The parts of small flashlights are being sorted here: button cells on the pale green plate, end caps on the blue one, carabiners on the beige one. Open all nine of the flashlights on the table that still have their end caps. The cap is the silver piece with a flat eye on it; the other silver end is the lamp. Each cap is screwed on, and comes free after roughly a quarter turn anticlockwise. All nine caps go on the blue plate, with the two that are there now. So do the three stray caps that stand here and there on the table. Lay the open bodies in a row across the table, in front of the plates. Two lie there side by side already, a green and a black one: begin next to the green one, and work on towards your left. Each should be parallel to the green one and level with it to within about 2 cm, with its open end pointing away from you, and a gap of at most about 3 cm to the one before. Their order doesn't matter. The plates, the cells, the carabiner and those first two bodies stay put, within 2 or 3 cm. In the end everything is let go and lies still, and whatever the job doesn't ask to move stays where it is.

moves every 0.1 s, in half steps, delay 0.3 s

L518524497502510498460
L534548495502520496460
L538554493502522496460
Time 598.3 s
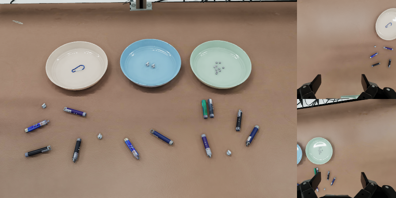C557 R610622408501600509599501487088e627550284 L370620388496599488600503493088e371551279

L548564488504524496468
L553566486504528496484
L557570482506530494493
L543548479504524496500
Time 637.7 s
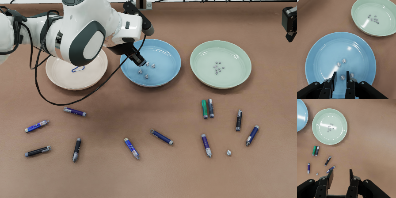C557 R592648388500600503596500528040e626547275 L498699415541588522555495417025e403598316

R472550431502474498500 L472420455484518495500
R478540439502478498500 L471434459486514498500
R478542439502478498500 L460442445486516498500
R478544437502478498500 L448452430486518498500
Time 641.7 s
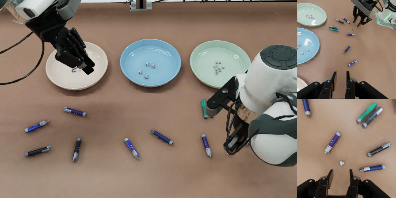C557 R562702342500600499570500571040e614551281 L467664377559576473500466406025e367567303

hold
hold
hold
hold
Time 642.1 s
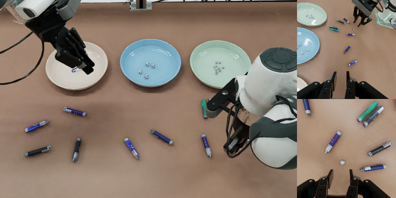C557 R562703341500600499570500571040e614551281 L467664377559576473501466406025e367567303

hold
hold
R498506502
R496510504
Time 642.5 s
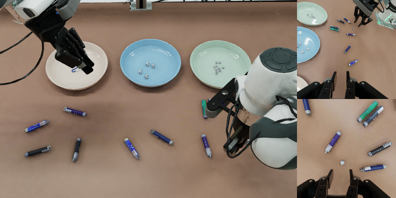C557 R562703341500600500570500571040e614551281 L467664377559576473502466406025e367567303

R494516506
R492518508
R492520512
R490520514
R489514516
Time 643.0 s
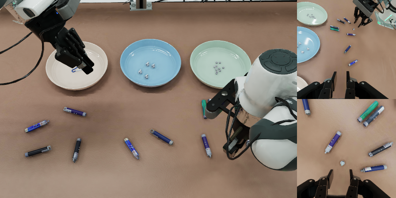C557 R562704341500600500570500571040e613552282 L467664377559576473502466406025e367567303

R491514516
R491516516
R494518514
R494520514
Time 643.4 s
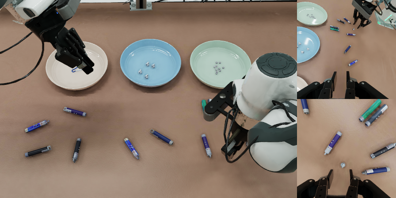C557 R562706341500600500570500571040e612553284 L467664377559576473502466406025e367567303

R496522514
R498522514
R497520516
R499518516
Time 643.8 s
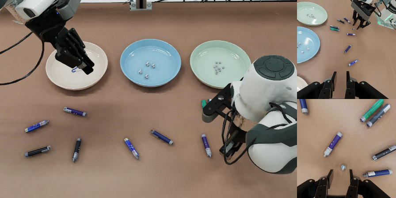C557 R561709341500600500570500571040e611554286 L467664377558577473502466406025e367567302

R497518516
R499516516
R500514514
R500512514
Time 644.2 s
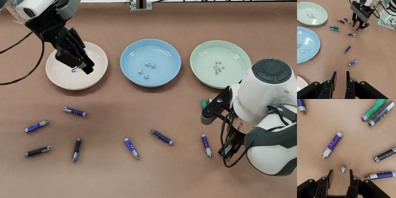C557 R561711341500600499570501571040e610555288 L467664377558577473502466406025e367567302

R500510514
R499510516
R499508516
R499510516
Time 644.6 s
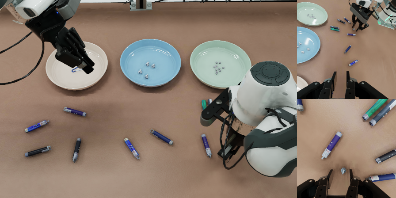C557 R561713341500600499570501571040e610556289 L467664377559577473502466406025e367567303

R500510514
R500510514
R500510514
R499510516
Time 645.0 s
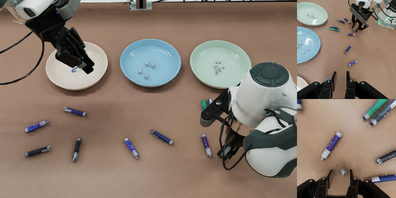C557 R561714341500600499570501571040e609557290 L467664377559577473502466406025e367567303

R499508516
R501510516
R502512514
R502514514
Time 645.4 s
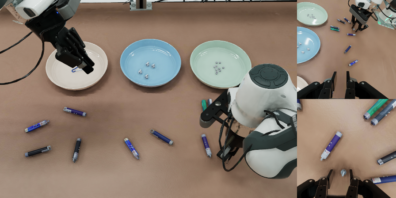C557 R560715341500600499570501571040e609557290 L467664377559577473502466406025e367567303

R502516514
R502518514
R500500500
hold
hold
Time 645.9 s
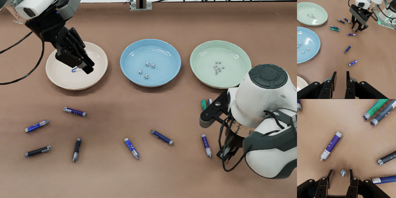C557 R560715341500600500570500571040e609557290 L467664377559577473502466406025e367567303

hold
hold
R506498508
R508496514
R509494520
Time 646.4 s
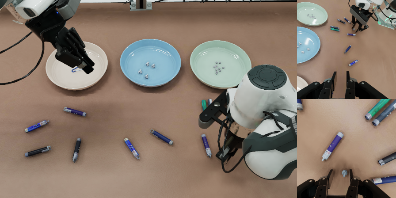C557 R560715341500600500570500572040e608557290 L467664377559577473502466406025e367567303

R507494518
R505494516
R502494512
R500496510
